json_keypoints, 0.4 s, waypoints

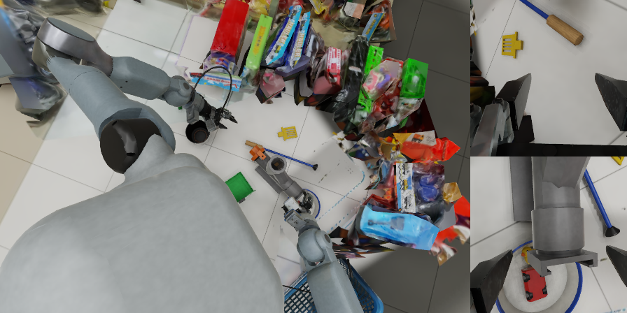R 323 -104 159, 28 39 -88, 90 20 38, 87. L 253 310 150, 46 -48 -75, -78 17 -60, 60. Camera 109 29 1191, 8 14 -99, 86 -51 0
{"right": {"points": [289.4, -150.2, 264.6, 275.2, -114.1, 139.1, 371.7, -93.0, 179.7]}, "left": {"points": [197.4, 367.1, 239.9, 221.6, 316.8, 126.4, 284.4, 302.9, 174.2]}}

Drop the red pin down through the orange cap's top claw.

{"right": {"points": [289.9, -150.2, 265.0, 275.6, -114.2, 139.4, 372.6, -92.9, 180.3]}, "left": {"points": [180.8, 418.5, 244.2, 183.8, 422.1, 117.6, 253.4, 389.6, 144.5]}}
